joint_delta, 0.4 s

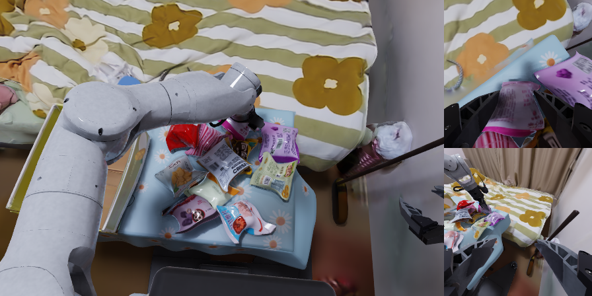R joints -131 -74 149 -122 10 27 71, 259 -399 226, 75 34 -57, 42 -91 0, 79. L joints 13 -81 25 -58 -114 42 22, 504 -16 40, 20 -14 -97, -58 -82 0, 61. Camera 91 15 881, 35 3 -94, 9 -100 0

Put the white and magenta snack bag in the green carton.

L464502503526525542433497
